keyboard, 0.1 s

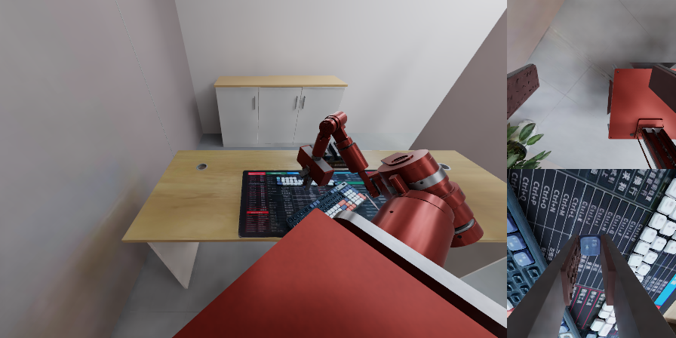R 233 561 545, -3 100 7, -36 -8 93, 15. L -570 554 -21, 1 100 -1, 76 0 65, 94. Base. Head -40 40. Camera 631, 0 64 77, 100 0 0

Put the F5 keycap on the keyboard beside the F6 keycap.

R> s23 q4 x15
